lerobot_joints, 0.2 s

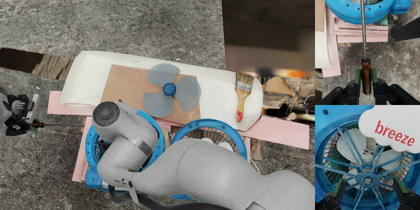R joints 21 16 28 -123 -16 137 36, 378 146 180, 6 -2 -100, 45 -89 5, 86. L joints 17 -15 12 -140 -14 117 128, 383 431 284, 0 -30 -95, -100 0 0, 19. Camera 78 -7 1261, 39 5 -92, 12 -99 0
{"right_j1.pos": 21.3, "right_j2.pos": 16.1, "right_j3.pos": 28.4, "right_j4.pos": -123.1, "right_j5.pos": -15.9, "right_j6.pos": 137.5, "right_j7.pos": 35.9, "right_grip.pos": 100, "left_j1.pos": 16.9, "left_j2.pos": -14.5, "left_j3.pos": 12.1, "left_j4.pos": -140.1, "left_j5.pos": -14.3, "left_j6.pos": 116.7, "left_j7.pos": 128.0, "left_grip.pos": 22}

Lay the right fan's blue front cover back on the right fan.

{"right_j1.pos": 21.4, "right_j2.pos": 16.1, "right_j3.pos": 28.2, "right_j4.pos": -124.5, "right_j5.pos": -16.3, "right_j6.pos": 140.2, "right_j7.pos": 36.9, "right_grip.pos": 100, "left_j1.pos": 16.9, "left_j2.pos": -14.5, "left_j3.pos": 12.1, "left_j4.pos": -140.1, "left_j5.pos": -14.3, "left_j6.pos": 116.7, "left_j7.pos": 128.0, "left_grip.pos": 0}
